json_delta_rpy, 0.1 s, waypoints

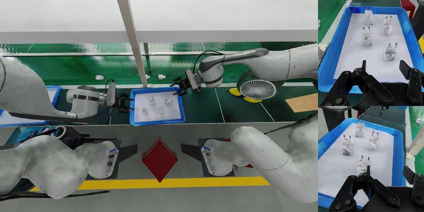R 440 -105 102, -17 85 -49, 95 28 16, 72. L 321 194 105, 8 -80 -60, -99 -10 0, 72. Camera 70 9 723, 36 -1 -93, -2 -100 0

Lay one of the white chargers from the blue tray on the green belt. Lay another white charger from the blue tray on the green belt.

{"right": {"position": {"x": -45.3, "y": -25.0, "z": -1.9}, "rotation": {"roll": -3.8, "pitch": 8.4, "yaw": -5.8}, "grip": 0.82}, "left": {"position": {"x": -36.1, "y": -22.6, "z": -3.3}, "rotation": {"roll": -5.5, "pitch": -0.4, "yaw": 1.7}}}
